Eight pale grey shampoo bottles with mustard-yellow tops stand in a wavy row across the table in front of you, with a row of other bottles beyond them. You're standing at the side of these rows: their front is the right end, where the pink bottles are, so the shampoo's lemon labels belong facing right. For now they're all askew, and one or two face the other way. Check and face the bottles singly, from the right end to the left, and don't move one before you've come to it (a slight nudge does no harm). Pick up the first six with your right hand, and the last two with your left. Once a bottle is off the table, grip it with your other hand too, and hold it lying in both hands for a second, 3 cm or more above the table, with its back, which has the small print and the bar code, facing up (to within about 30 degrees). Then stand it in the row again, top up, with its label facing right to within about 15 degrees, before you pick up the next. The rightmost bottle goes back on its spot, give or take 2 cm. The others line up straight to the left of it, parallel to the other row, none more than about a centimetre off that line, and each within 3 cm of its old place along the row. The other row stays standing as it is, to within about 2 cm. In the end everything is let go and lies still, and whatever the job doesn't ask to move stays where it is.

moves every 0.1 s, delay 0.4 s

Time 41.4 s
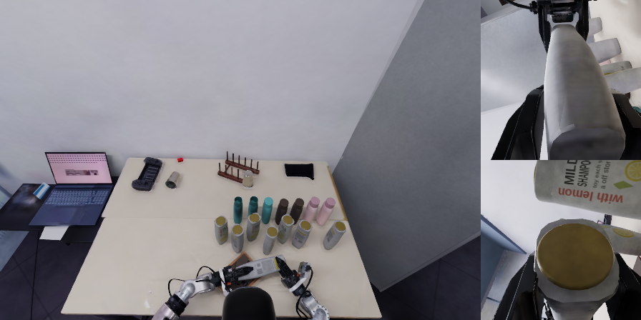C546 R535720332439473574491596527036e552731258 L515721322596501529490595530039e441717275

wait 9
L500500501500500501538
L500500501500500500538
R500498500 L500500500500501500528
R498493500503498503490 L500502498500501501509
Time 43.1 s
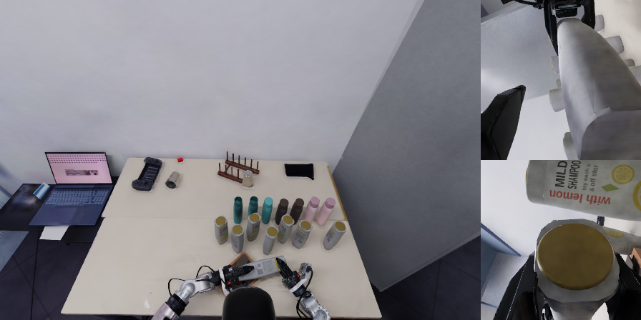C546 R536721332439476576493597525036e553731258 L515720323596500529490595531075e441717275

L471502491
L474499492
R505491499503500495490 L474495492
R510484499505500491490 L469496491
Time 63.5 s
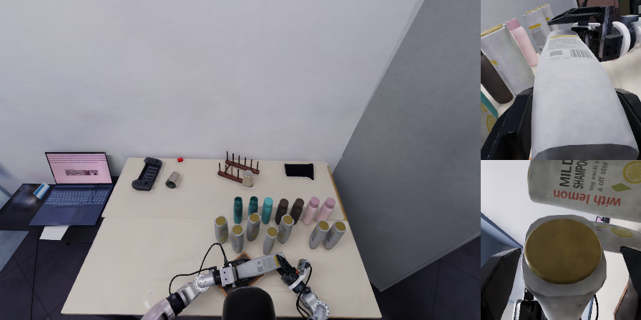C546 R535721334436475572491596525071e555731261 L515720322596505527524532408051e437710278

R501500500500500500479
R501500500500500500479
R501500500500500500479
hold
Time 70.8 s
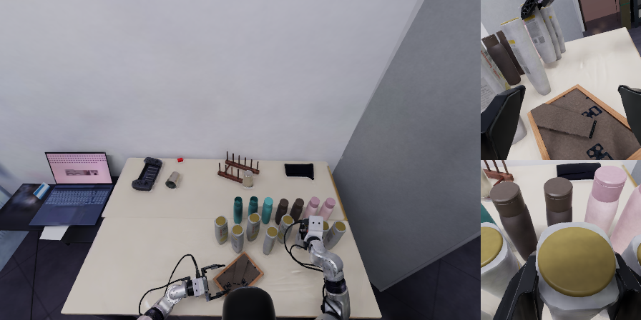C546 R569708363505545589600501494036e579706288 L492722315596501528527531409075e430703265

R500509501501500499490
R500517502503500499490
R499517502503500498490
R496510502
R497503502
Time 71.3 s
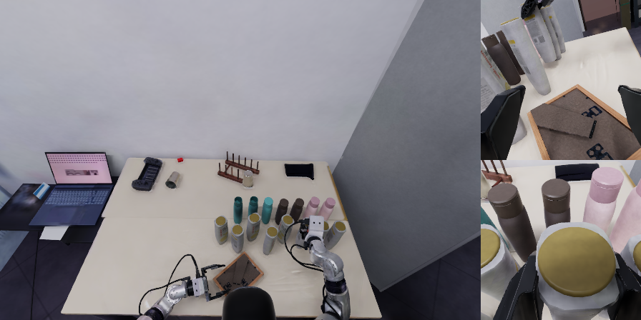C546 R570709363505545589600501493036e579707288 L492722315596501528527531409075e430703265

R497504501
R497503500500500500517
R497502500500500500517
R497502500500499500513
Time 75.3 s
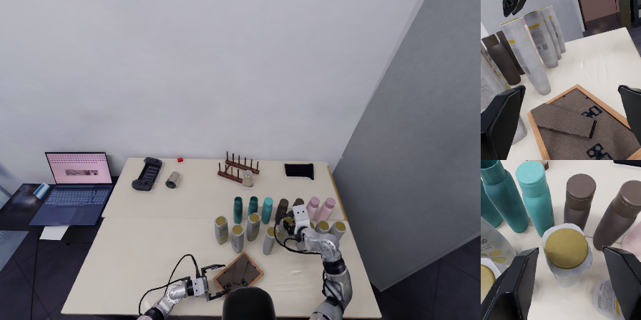C546 R552704363481562576597500524052e578691298 L492722315596501528527531409075e430703265

R498525508491497497500
R500526509491497496500
R501522509492498496500
R501518508494499497500
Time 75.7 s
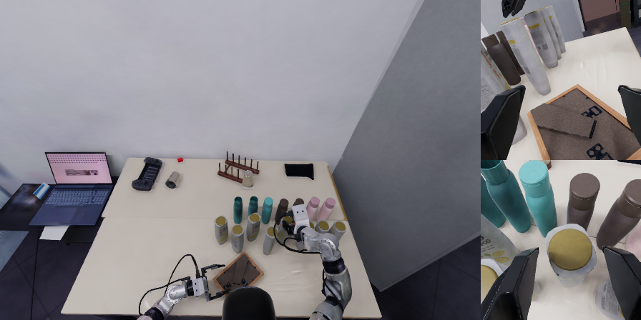C546 R550705364479564574597502526052e577691299 L492722315596501528527531409075e430703265

R502512506497500498500e499493502
R502507505e501494500
R500503502500500499462
R498502501499500500462
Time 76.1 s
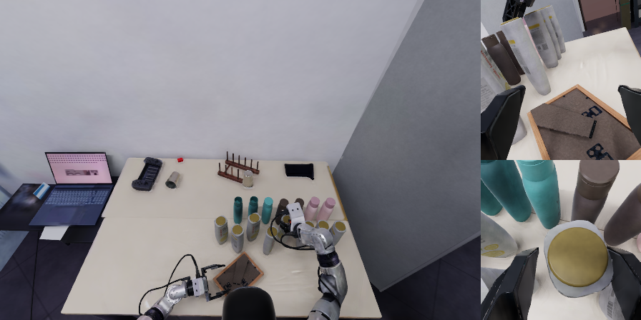C546 R549713367478572566596502529052e575690301 L492722315596501528527531409075e430703265

R499500500500500500476
R500500500500500500476
R499500500500499500476
R499488500 L500500500485500496500
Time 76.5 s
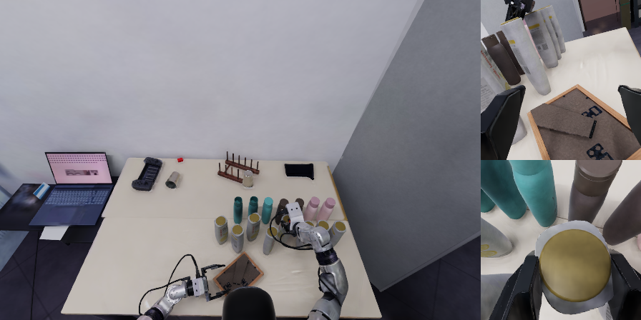C546 R550715368479572566596501529039e574688302 L492722315596501528527531409075e430703265

R500475500 L500500500470500491500
R496467491504497499490 L501499500462499488500
R491465482508493500490 L502499500462499488500
R489470480509492500490 L502499500470500491500
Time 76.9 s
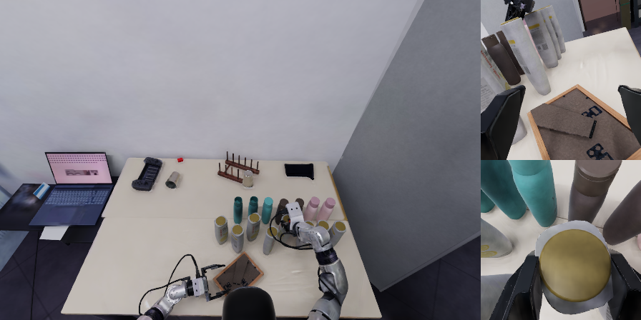C546 R550714368479573565596501529039e575687302 L492722315596502528527528408075e430702265

R493472476509490503490 L502500500470500491500
R502476471509489506490e527494470 L501500499468500490500
R506480472508490505490e526493467 L501500499472500491500
R501481471506489510490 L501500499468501490500
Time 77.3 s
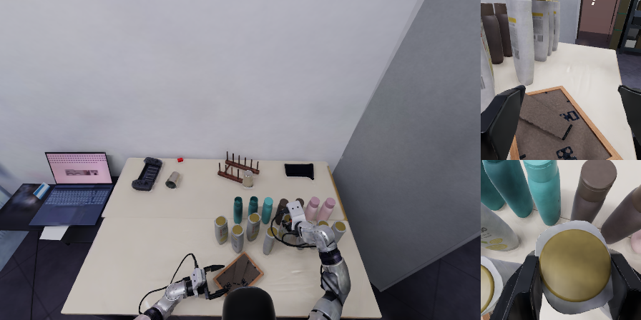C546 R548705363476571567594498535039e577685299 L492721315596502529529484406075e429698266

R497482468504488515490 L501500499464501489500
R501484478504492511490 L501500499472500492500
R496482483503493514490 L501500498470500491500
R493485484500493519490 L501499499465500489500
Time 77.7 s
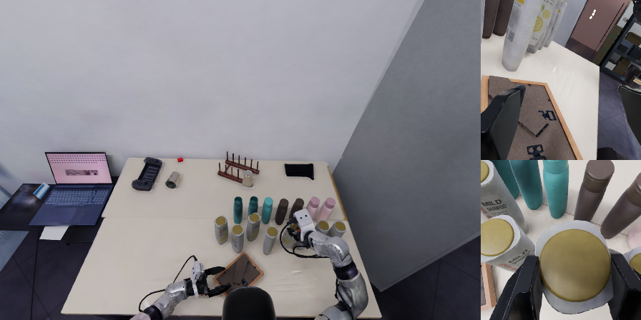C546 R552702354468567567590500543039e584684291 L492722315596502530527454416075e428696266

R496494484496495521490 L500499500473500492500
R490494487496494523490 L500500499487500496500
R488495494497496524490 L500501500497500499500e500506496
R487499498497498524490 Le500508496
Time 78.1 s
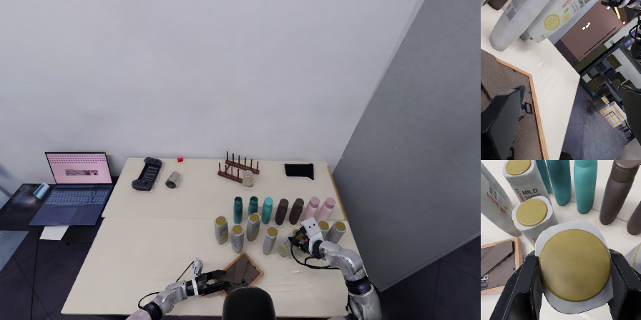C546 R552701343450562560584518552039e589685281 L492721315596501529518420443075e428694268

R486501500497499525490
R487502500496500525490 L500498502
R488502500496500525490
R488503499495500525490
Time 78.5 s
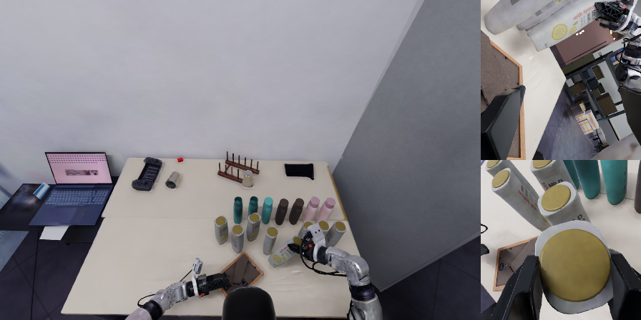C546 R548703339431551552573544553039e590691278 L492722315595500530514412455075e428695268

R488503498495500524490e489530498
R489504496494501524490e487531497 Le501508495
R490505494494500524490 Le501509494
R493508493493500522490
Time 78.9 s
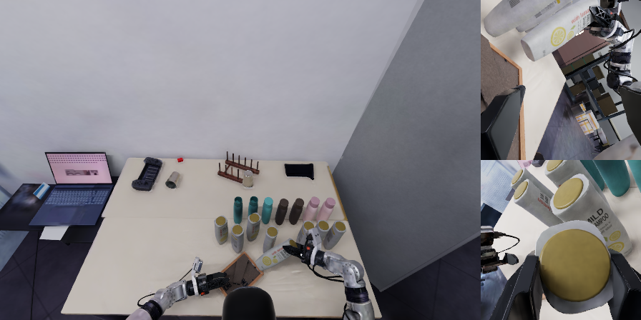C546 R543708338420535548557567548039e588700277 L492721315596501529515413453075e428696267

R492506492494499524490 L499498501
R493507492493499524490
R495503495496499516490
R496503495497498514490e488514498
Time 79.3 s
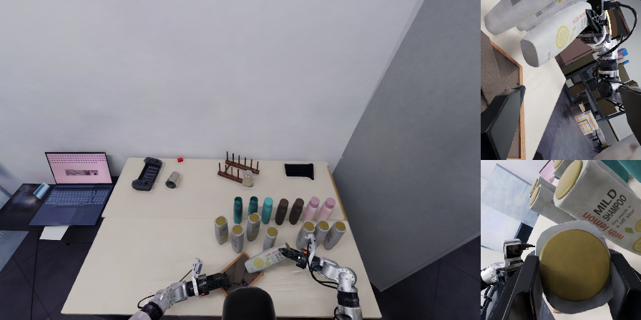C546 R539712336413516546537584539039e584710275 L492721315596501529515413453075e429698266

R496503494498498515490e487514498 Le502509495
R496504493497498516490 Le502511495
R499500495499499511490
R498500495499498510490
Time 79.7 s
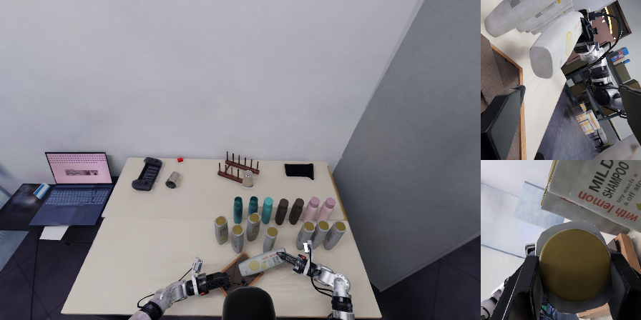C546 R537716335411502546519593532039e580716273 L492721315596501529515413453075e429698266

R497501494499498511490
R496503494498498512490
R497502494498498513490
R497501495498498511490 Le503510495
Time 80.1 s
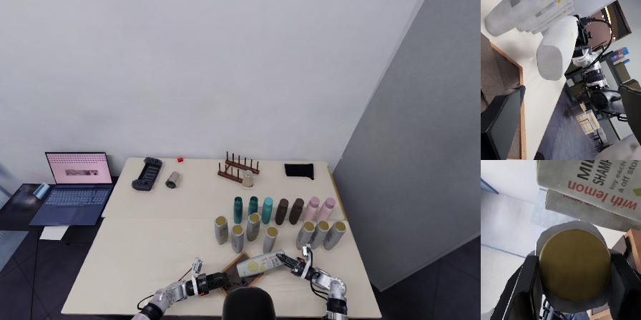C546 R536718333411492545507595529039e577719272 L492721315596501529515413453075e429700265

R498499496499498508490 Le502510496
R498497497500499505490
R499496497501499504490
R499494497502499504490
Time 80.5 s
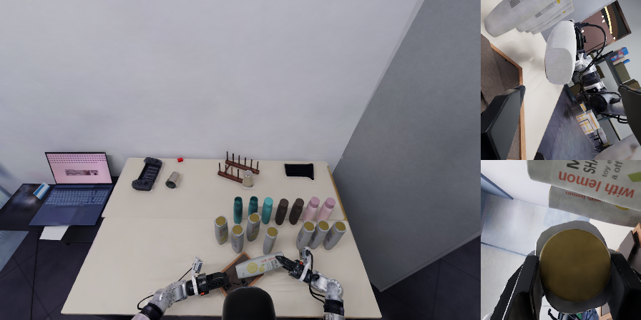C546 R535720332412484545496597526039e575720272 L492721315596500529515413453075e429701265

R499495497501499503490
R499495497501499503490
R498495497501499503490
R498496498
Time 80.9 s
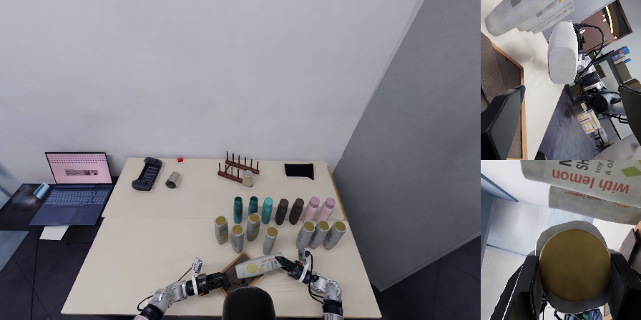C546 R535721332412483545494597525039e575721272 L492721315596501529515413453075e429702264

R499497498
hold
hold
hold
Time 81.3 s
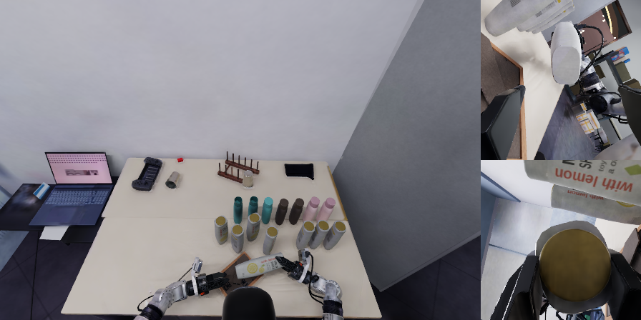C546 R535720332413481545492596525039e575721271 L492721315596501529515413453075e430702264

hold
L515500504
L529499508499501500500
L534498508
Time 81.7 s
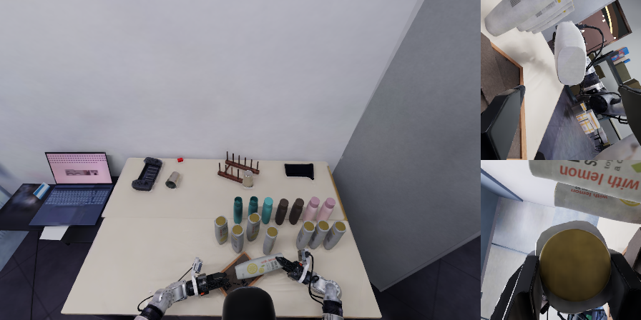C546 R535719331413480544491596526039e575721271 L492721315596501529515413453075e430704265

L534499507498503500500
L533500506e518524515
L531500505e519523514
L520501504
L515500505501501502480
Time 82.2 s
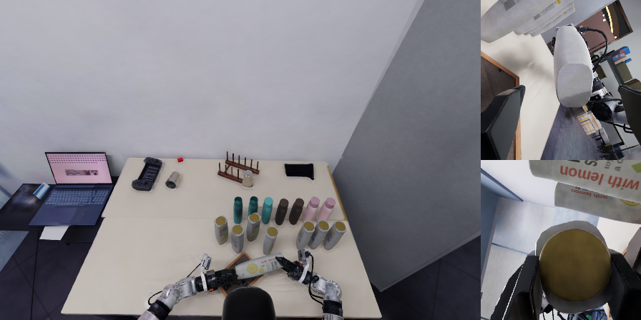C546 R535719331413480544491596526039e575721271 L502721319596501528515414452075e434709269

L515500503500501501480
L515500502500502500489
L511500500e511511503
L508500500e511511501
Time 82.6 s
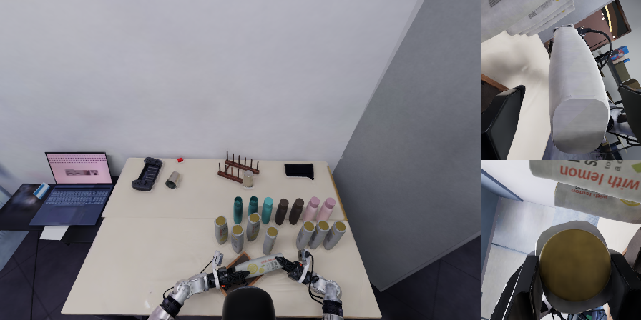C546 R535719331413480544491596526039e575721271 L511721321596501527515413453067e439715273

L504499500501500501460
L501499500501500501460
L501499499500500501474
L501500499500500500477
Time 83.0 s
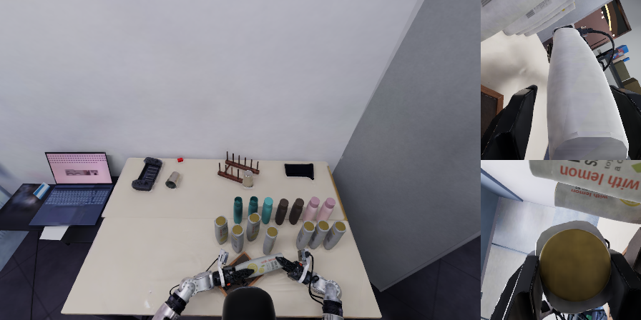C546 R535719331413480544491596526039e575721271 L515721322597501526513413453056e442717275

L501500499500501500477
L501500499500501500477
R500499500500500500526
R500500500500500500526
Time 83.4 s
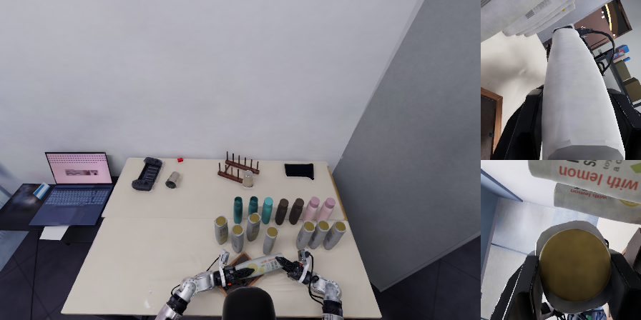C546 R535720331413480544491596526039e575721271 L515721322596501527514413453039e443719275

R500501501500500499518
R500504501 L502497498
R500504501 L502496499
R500504501 L501496499
